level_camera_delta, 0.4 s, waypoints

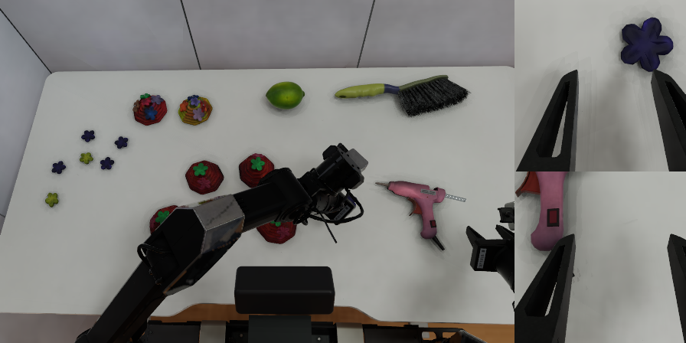R 366 731 211, -1 67 74, 100 0 1, 49. L 121 803 314, 42 83 36, 65 0 -76, 39. Camera 846, -5 91 42, 100 5 0

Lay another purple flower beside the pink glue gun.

R500500500500500500501 L343460551503467498501
